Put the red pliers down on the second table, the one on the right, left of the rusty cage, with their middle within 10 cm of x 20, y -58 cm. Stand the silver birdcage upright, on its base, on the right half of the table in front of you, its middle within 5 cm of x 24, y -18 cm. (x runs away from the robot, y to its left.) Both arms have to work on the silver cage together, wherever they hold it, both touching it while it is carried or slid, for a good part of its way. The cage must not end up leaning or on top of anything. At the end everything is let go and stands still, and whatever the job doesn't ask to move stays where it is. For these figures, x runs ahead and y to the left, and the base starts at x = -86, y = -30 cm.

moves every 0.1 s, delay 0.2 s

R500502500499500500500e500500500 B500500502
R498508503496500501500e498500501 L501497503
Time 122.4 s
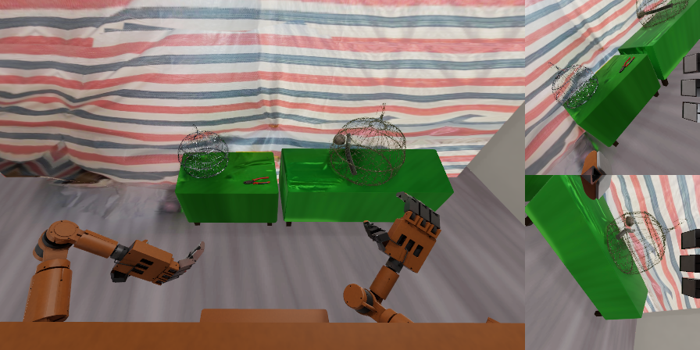C547 R619682354487580559401494487114e614644238 L407693338471526592596506528121e393642246 E500547

R500518504492501501500e497500501 L500497503
R500526505489501501500e497500502 L500498502
R500534505486500501500e497500502 L501498501
R499541504482500501500e497500501 L501498501
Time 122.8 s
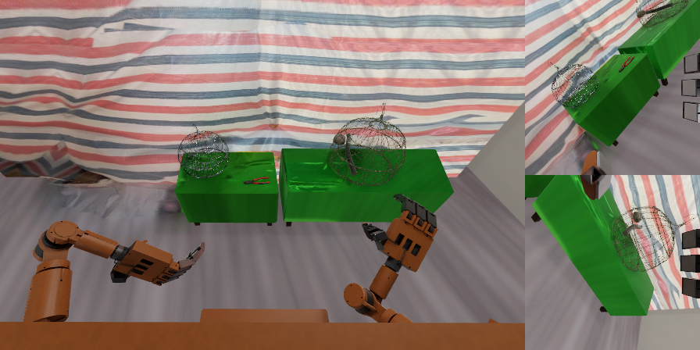C547 R619687354488584552401493488114e614644238 L407694338471526592596506528121e393642246 E500547

R497547502479499501500e497500501
R494550499478498501500e498500502
R490552495477496502500e498500502
R485552493477494503500e498500501
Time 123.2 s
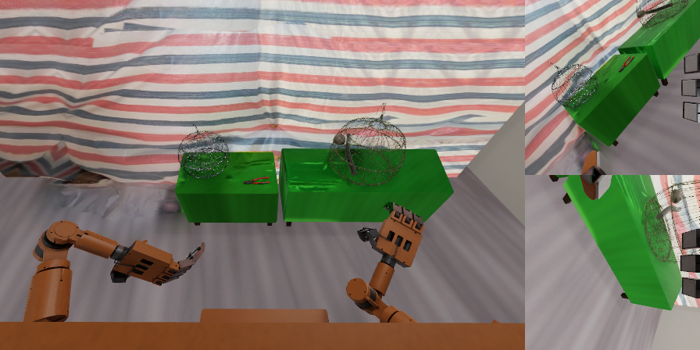C547 R620706355488596526401490490114e614643238 L407694338471526592596506528121e393642246 E500547

R481551490477492503500e497500502
R475548487477490503500e497500502
R470543486478488503500e498500501
R466536485480486504500e498500501
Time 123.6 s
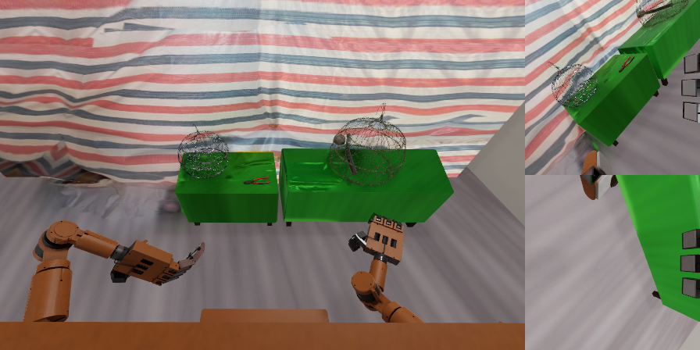C547 R615728350485598490402484485114e614643238 L407694338471526592596506528121e393642246 E500547

R463529486483484505500e498500501
R460523487486482506500e498500501
R459516489488482506500e498500501
R458509491491481506500e498500502
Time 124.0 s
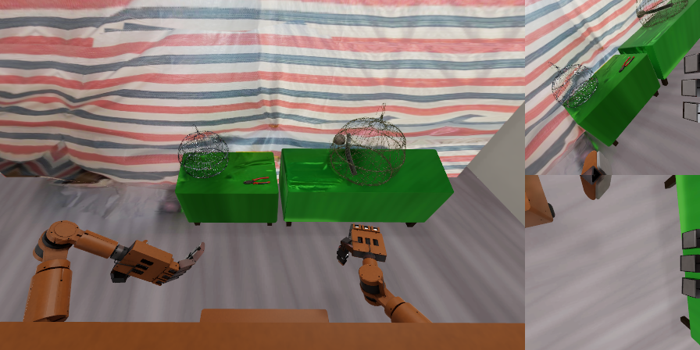C547 R602743344488591460408474470114e614643238 L407694338471526592596506528121e393642246 E500547

R458503494495481507500e498500501
R460498497497482507500e498500502
R463493499499483506500e498500502
R465489501502484506500e498500501
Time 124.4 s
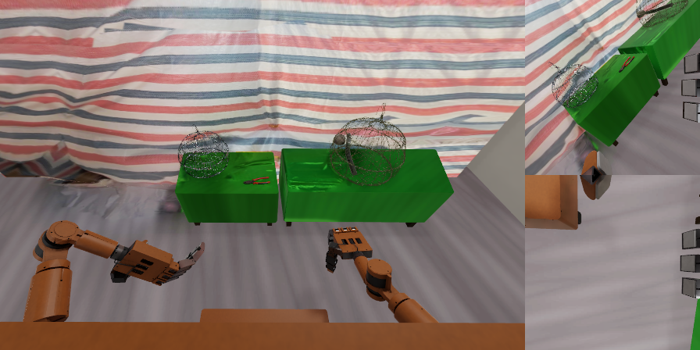C547 R587746340495584447422463449114e614643238 L407694338471526592596506528121e393642246 E500547

R469488502503486505500e498500501
R473487503504488505500e499500502
R478487504504489504500e499500501
R480487504503492505500e499500502
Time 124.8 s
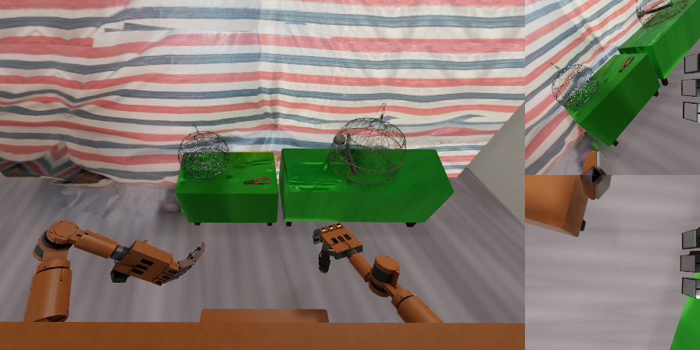C547 R575742340502586449438461432114e614643238 L407694338471526592596506528121e393642246 E500547

R486491503503494502500e498500501
R490494502502497502500e498500501
R493497501e498500501
R495499501
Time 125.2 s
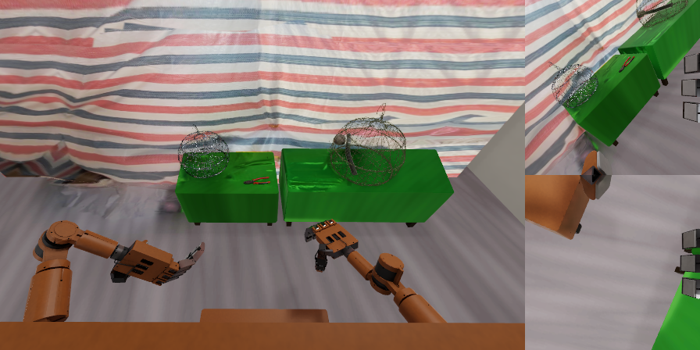C547 R570738341504588453447462424114e614643239 L407694338471526592596506528121e393642246 E500547

R496499501
R496499501
R495499501
R497499501
R498500500
hold
R497497501501499500500e500500500
R491491503504494501500e500500500
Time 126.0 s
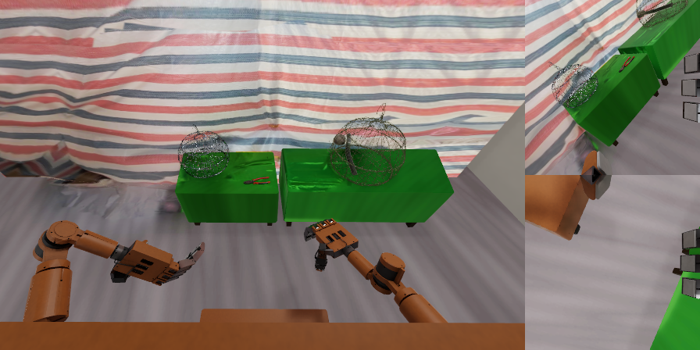C547 R570738341504588453448462424114e615643239 L407694338471526592596506528121e393642246 E500547

R483482506508490503500e500500501
R477472509511487505500e500500500
R475463511515486506500e500499501
R478456514519486506500e501499500
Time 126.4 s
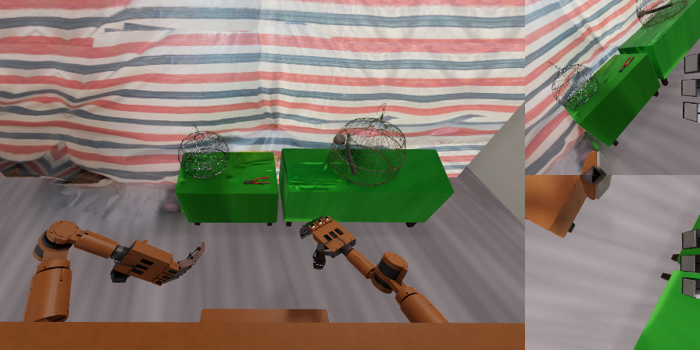C547 R565733343506592461457467416114e615643239 L407694338471526592596506528121e393642246 E500547

R480452515520488506500e501499501
R486455513519491505500e500499501
R491462510516493504500e500499501
R495477506510496503500e500500501
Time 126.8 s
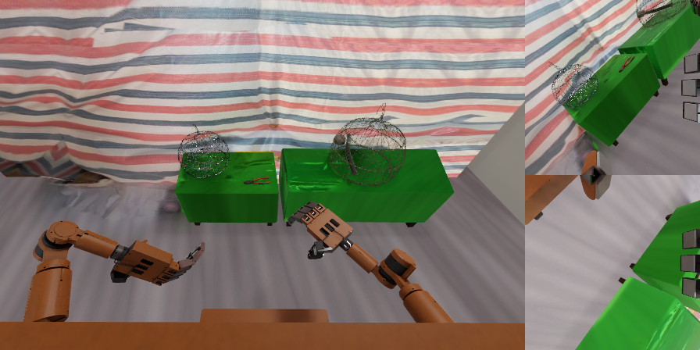C547 R555714349504599489477490403114e614643239 L407694338471526592596506528121e393642246 E500547

R498491503504499502500e500500501
R500498501
hold
hold
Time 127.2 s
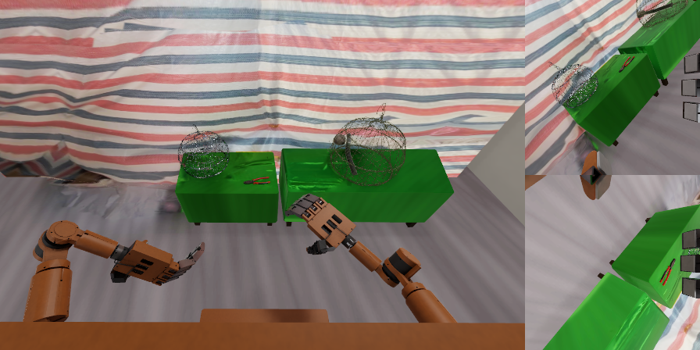C547 R553706351500600502482502402114e614642239 L407694338471526592596506528121e393642246 E500547

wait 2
L500500502e500500501
L502498505502501500500e499499502
L504496510505503499500e498499503
L506494515507504498500e498499505
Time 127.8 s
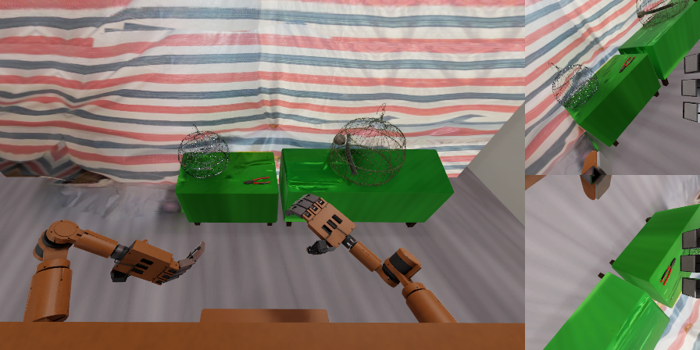C547 R553706351500600502482502402114e615642239 L407693339471525592596506528121e393642247 E500547

L507492519508505498500e497498507
L509490522510506499500e496497508
L511488526512507499500e496497509
L512485528513508498500e495496511
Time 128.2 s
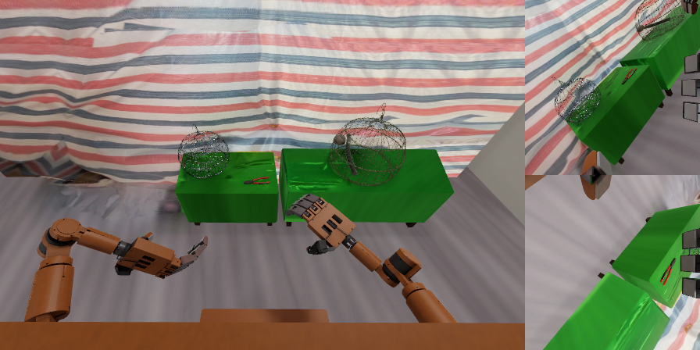C547 R553706351500600502482502402114e615642239 L410691346478516596598501522121e392641249 E500547

L512482530515509498500e494496513
L512481531517509498500e494495513
L513479532517509499500e493494513
L513477531518510500500e493494515
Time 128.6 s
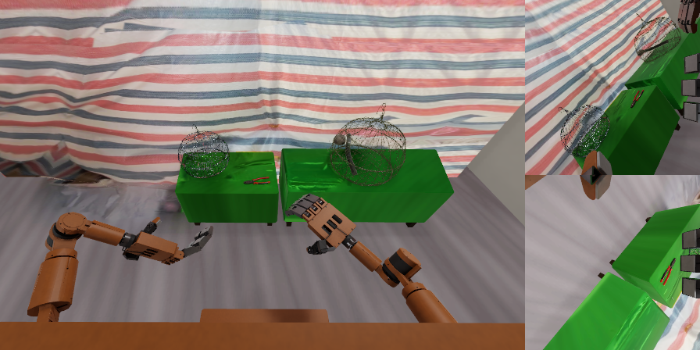C547 R553706351500600502482502402114e615642239 L416684358492495600600494508121e390639253 E500547

L512475531520510500500e493493515
L510475529520510501500e492492515
L509475527520510502500e492492516
L508475526521510502500e491491516
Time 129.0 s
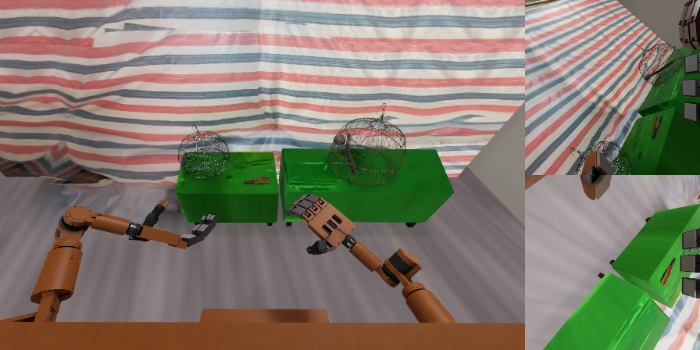C547 R553706351500600502482502402114e615642239 L422674371507467594599494491121e387637259 E500547

L507475524522510503500e491490516
L505476522522510504500e491489516
L503478520521509505500e491489516
L500480518521508507500e491488516
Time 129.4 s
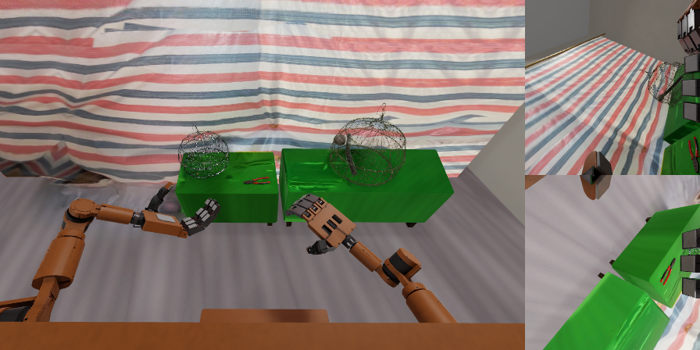C547 R553706351500600502482502402114e615642239 L426663381523439576596504474121e383633266 E500547

L499482516521508508500e491488515
L497484514521508509500e490487516
L495487513520508510500e490487515
L492491511519508511500e491486515
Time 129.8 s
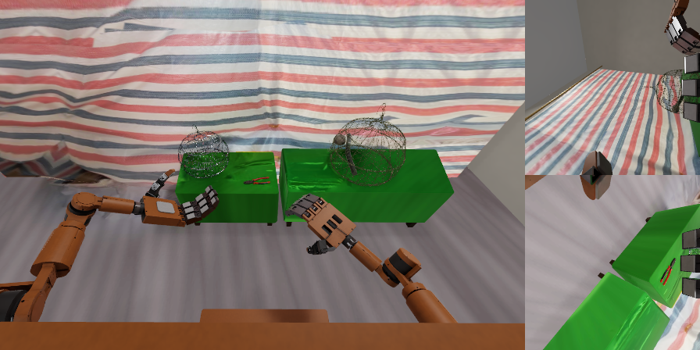C547 R553706351500600502482502402114e615642239 L426655387539422549591524465121e380628272 E500547

L490493510519507511500e491487513
L489496509518506512500e491487511
L487499509517505513500e491487511
L485501508515505513500e492487510
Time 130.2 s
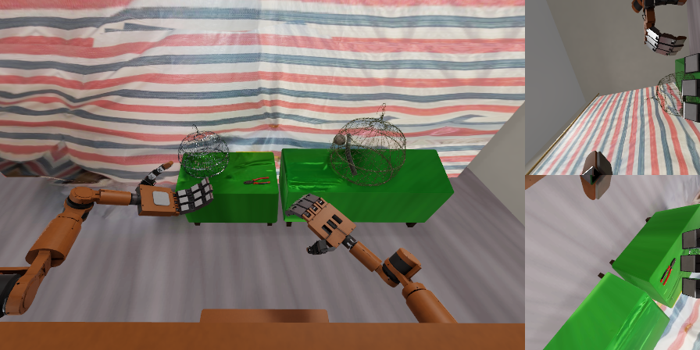C547 R553706351500600502482502402114e615642239 L424652391557420519580548465121e376623278 E500547

L484503507514505513500e492487510
L483504507513505514500e492487509
L481505506512504514500e493488508
L481506506511503513500e493490506
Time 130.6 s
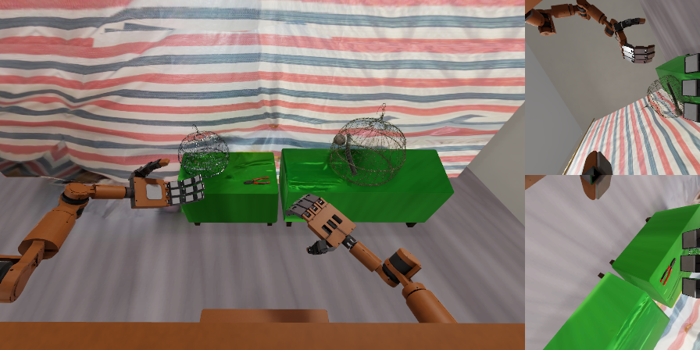C547 R553706351500600502482502402114e615642239 L418654394572431495565570472121e372618282 E500547

L481507505509503512500e494490506
L481507505508503511500e495490506
L482507505507502511500e495491505
L484505504506501510500e495493503
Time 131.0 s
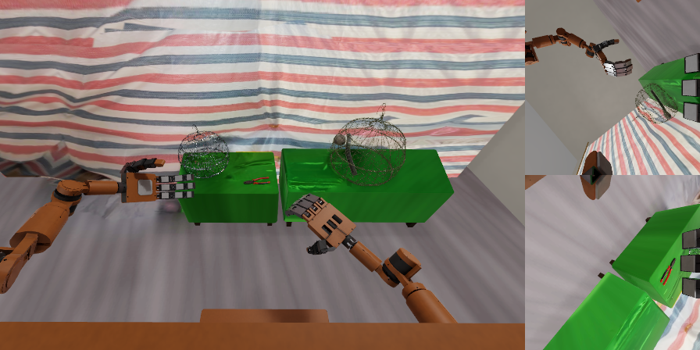C547 R553706351500600502482502402114e615642239 L410657396583448481549585481121e370613285 E500547

L486505502505502508500e496494503
L488505502503501506500e498494504
L491502503502500504500e498496502
L495502501502501503500e499498501
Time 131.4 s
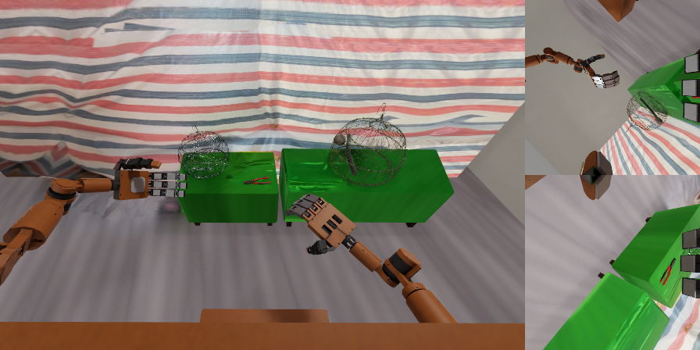C547 R553706351500600502482502402114e615642239 L404660397589462475536592487121e368611287 E500547

L498500501e500499501
hold
hold
hold
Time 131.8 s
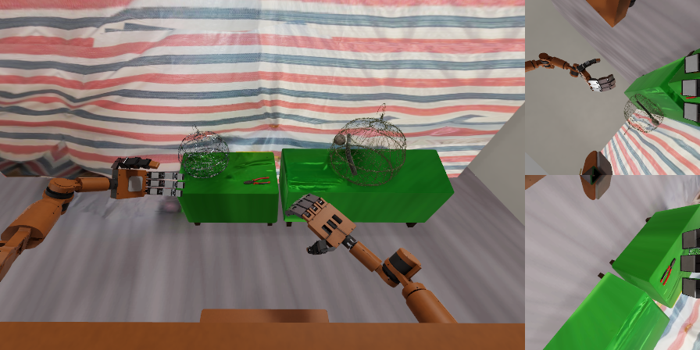C547 R553706351500600502482502402114e614642239 L402660397590466473533594489121e368610287 E500547

hold
B505502500
B509504501
B514506501
B517508501
B518508500
B518509500
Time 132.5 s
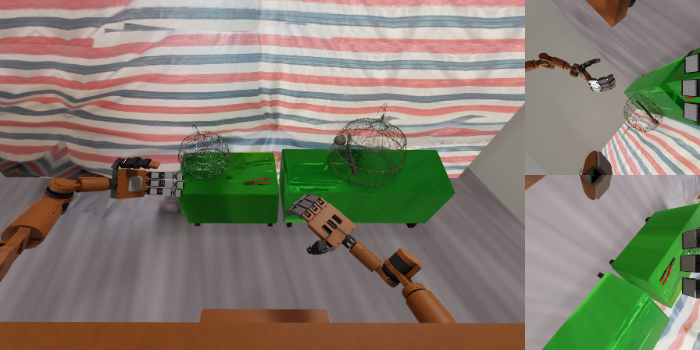C547 R553706351500600502482502402114e615642239 L402660397590466473533594489121e368610287 E500547

B518509501
B518509501
B518509500
B518509500
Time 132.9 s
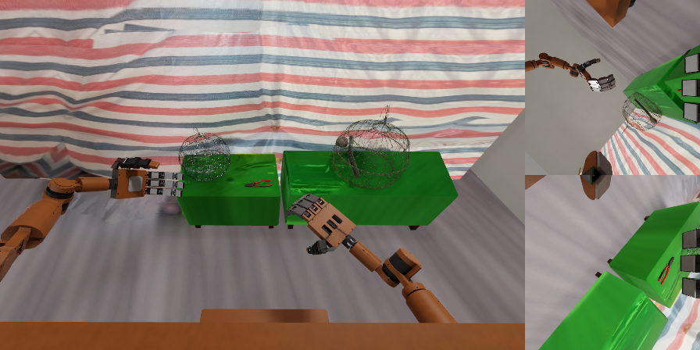C547 R553706351500600502482502402114e615642239 L402660397590466473533594489121e368610287 E500547

B518509501
B518509501
B518509500
B518509500
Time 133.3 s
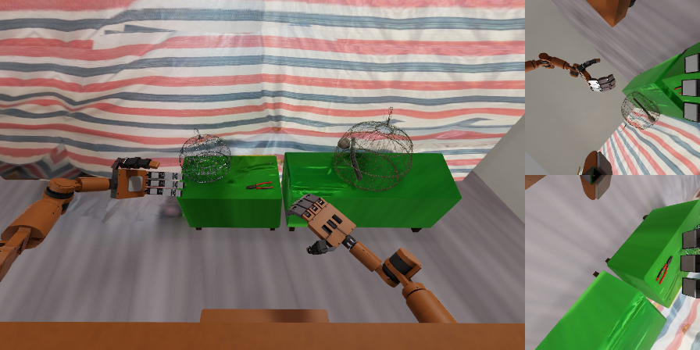C547 R553706351500600502482502402114e615642239 L402660397590466473533594489121e368610287 E500547

B518509501
B518509501
B519508500
B519508500
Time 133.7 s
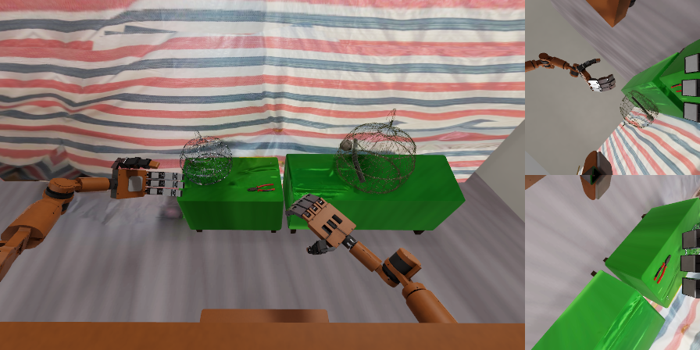C547 R553706351500600502482502402114e615642239 L402660397590466473533594489121e368610287 E500547

B519508501
B518509501
B518509500
B518509500
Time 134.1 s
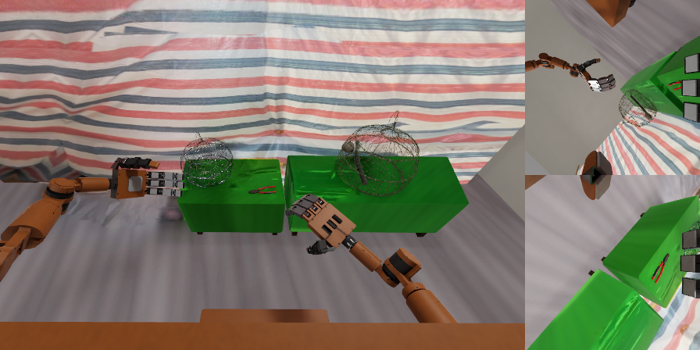C547 R553706351500600502482502402114e615642239 L402660397590466473533594489121e368610287 E500547

B518509501
B518509501
B518509501
B518509501
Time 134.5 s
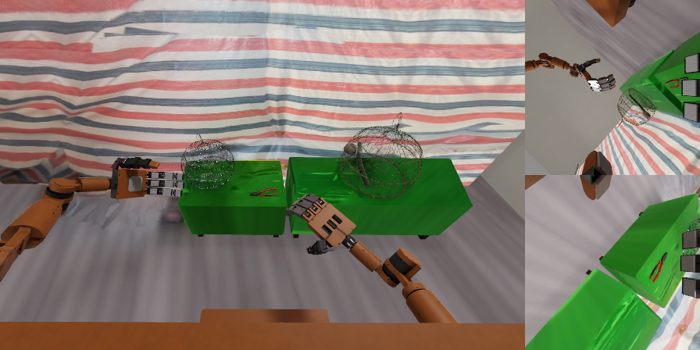C547 R553706351500600502482502402114e615642239 L402660397590466473533594489121e368610287 E500547

B518509500
B518509500
B518509501
B518509501
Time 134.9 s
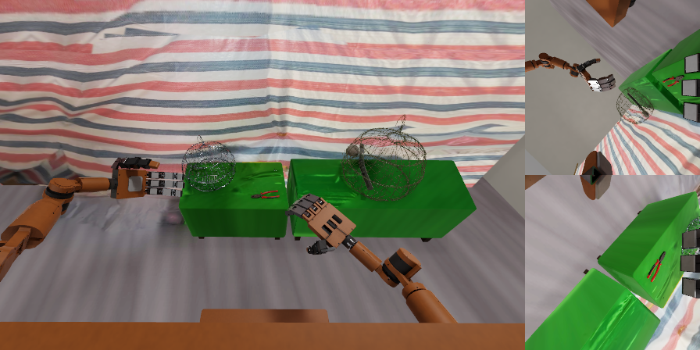C547 R553706351500600502482502402114e615642239 L402660397590466473533594489121e368610287 E500547

B518509500
B519509500
B519509501
B519509501
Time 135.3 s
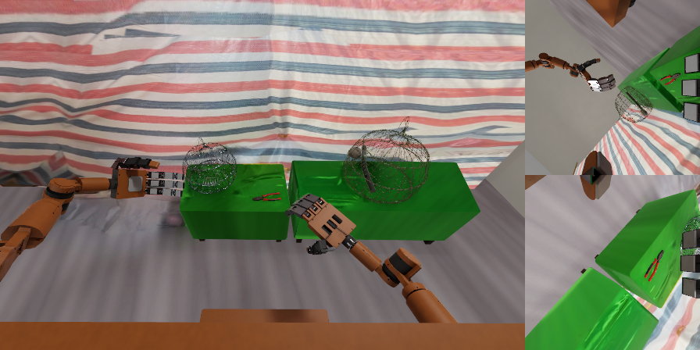C547 R553706351500600502482502402114e615642239 L402660397590466473533594489121e368610287 E500547

B518509501
B518509500
B518509500
B518509501
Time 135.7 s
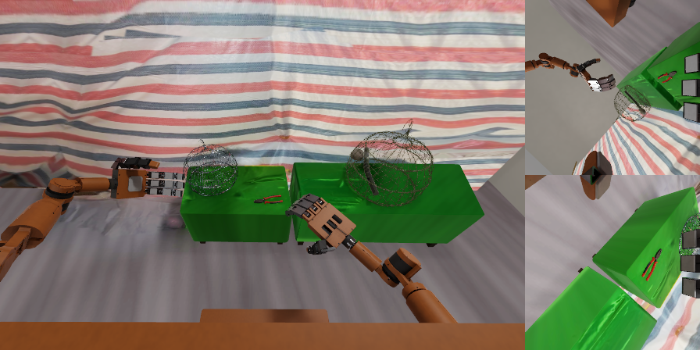C547 R553706351500600502482502402114e615642239 L402660397590466473533594489121e368610287 E500547

B518509501
B518509500
B518508500
B518508501
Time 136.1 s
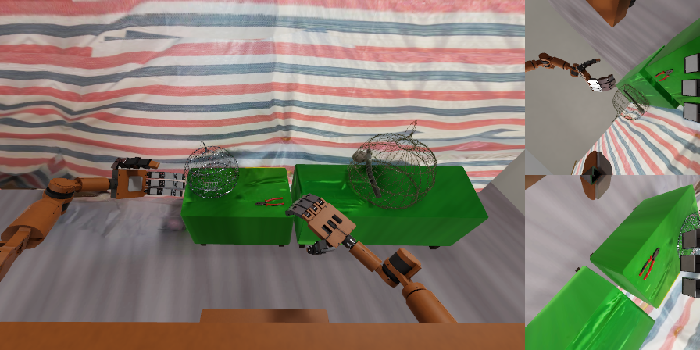C547 R553706351500600502482502402114e615642239 L402660397590466473533594489121e368610287 E500547

B518508501
B518509501
B518509500
B519509500
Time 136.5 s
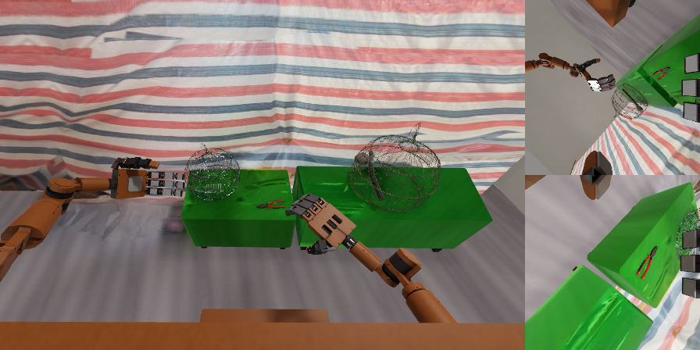C547 R553706351500600502482502402114e615642239 L402660397590466473533594489121e368610287 E500547

B519509501
B519509501
B518509500
B518509500
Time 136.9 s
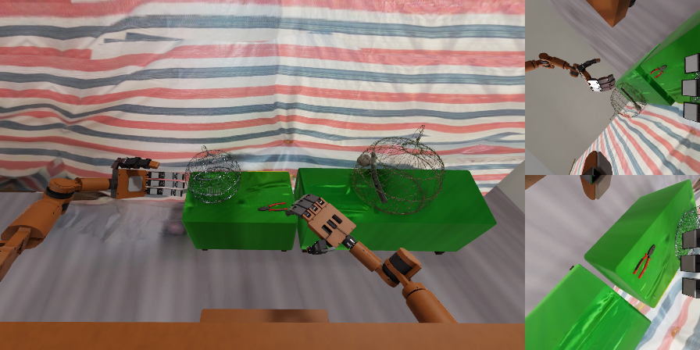C547 R553706351500600502482502402114e615642239 L402660397590466473533594489121e368610287 E500547

B518509501
B518509501
B518509501
B518509500
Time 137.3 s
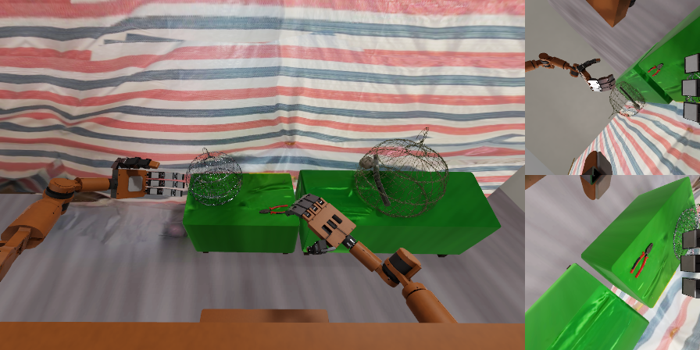C547 R553706351500600502482502402114e615642239 L402660397590466473533594489121e368610287 E500547

B518509500
B518509501
B518509501
B518509501
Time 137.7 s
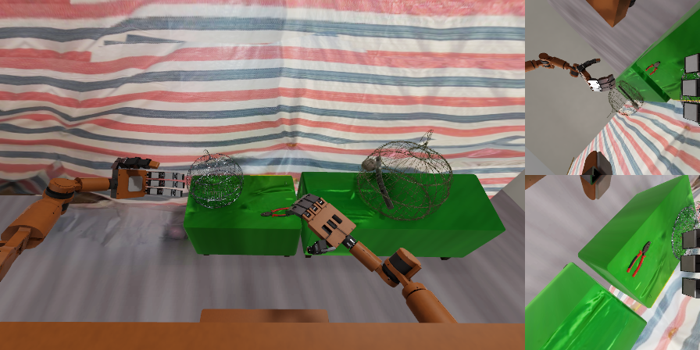C547 R553706351500600502482502402114e615642239 L402660397590466473533594489121e368610287 E500547

B518509500
B518509500
B519509501
B519509501
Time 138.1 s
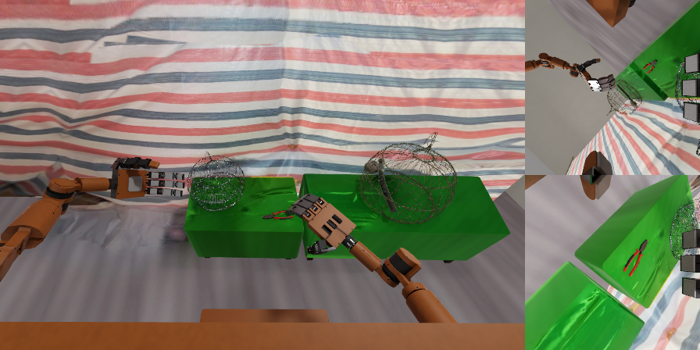C547 R553706351500600502482502402114e615642239 L402660397590466473533594489121e368610287 E500547

B519509500
B518509500
B518508501
B518508501
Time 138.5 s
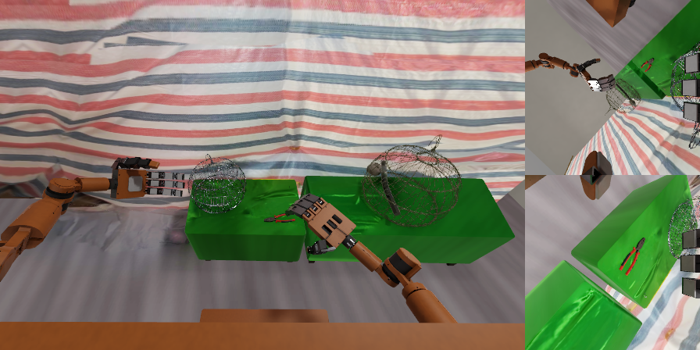C547 R553706351500600502482502402114e615642239 L402660397590466473533594489121e368610287 E500547

B518508500
B518509501
B518509501
B518509500
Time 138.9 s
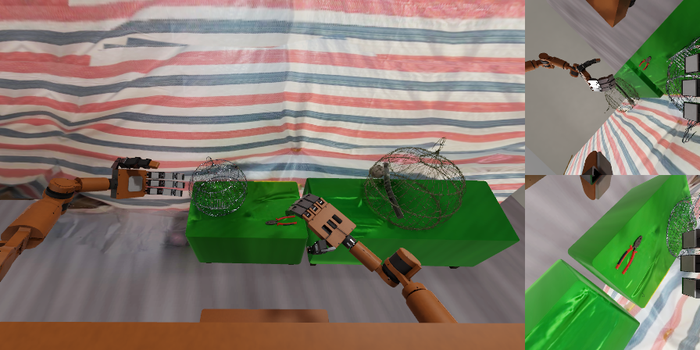C547 R553706351500600502482502402114e615642239 L402660397590466473533594489121e368610287 E500547

B518509500
B518509501
B518509501
B518509500
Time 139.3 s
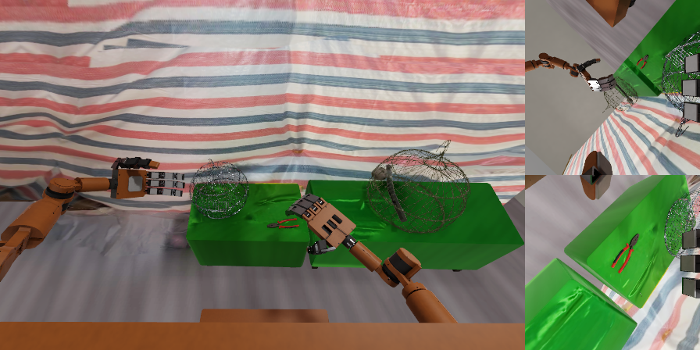C547 R553706351500600502482502402114e615642239 L402660397590466473533594489121e368610287 E500547

B518509501
B519509501
B519509500
B519509500
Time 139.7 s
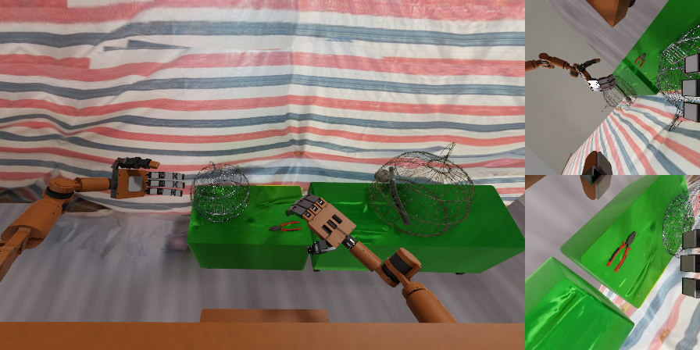C547 R553706351500600502482502402114e615642239 L402660397590466473533594489121e368610287 E500547

B518509501
B518509501
B518509501
B518509501
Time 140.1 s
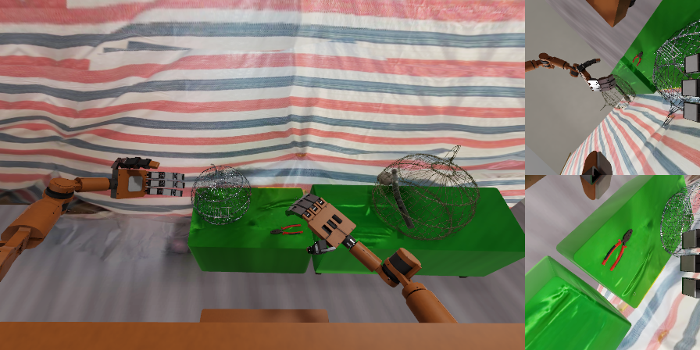C547 R553706351500600502482502402114e615642239 L402660397590466473533594489121e368610287 E500547

B518509500
B518509500
B518508501
B518508500
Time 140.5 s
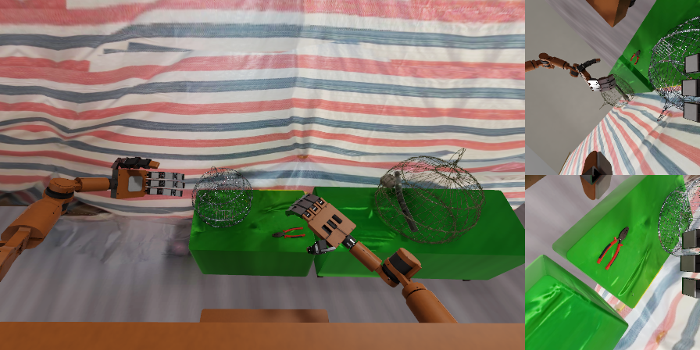C547 R553706351500600502482502402114e615642239 L402660397590466473533594489121e368610287 E500547

B518508500
B518509501
B518509501
B518509500
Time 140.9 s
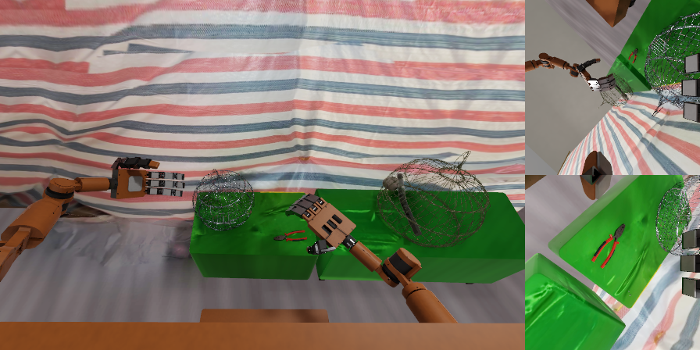C547 R553706351500600502482502402114e615642239 L402660397590466473533594489121e368610287 E500547

B519509500
B519509501
B519509501
B518509501
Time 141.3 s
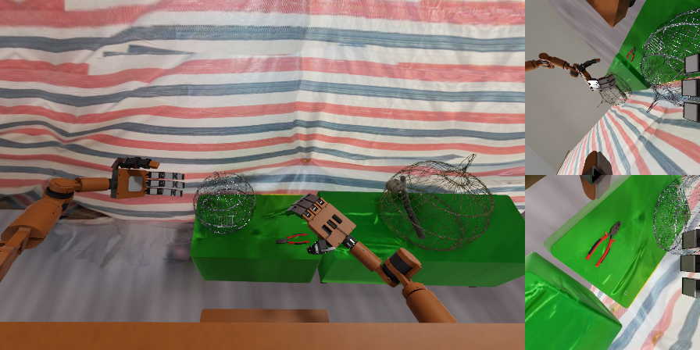C547 R553706351500600502482502402114e615642239 L402660397590466473533594489121e368610287 E500547

B518509500
B518509501
B518509501
B518509501
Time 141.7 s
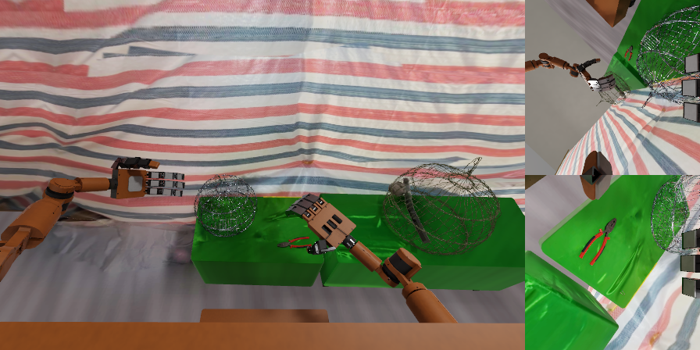C547 R553706351500600502482502402114e615642239 L402660397590466473533594489121e368610287 E500547

B518509500
B518509500
B518509501
B518509501
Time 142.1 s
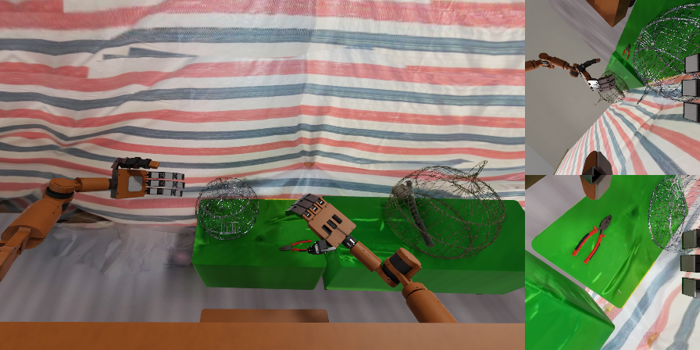C547 R553706351500600502482502402114e615642239 L402660397590466473533594489121e368610287 E500547

B518509500
B518509500
B514507500
B509505501
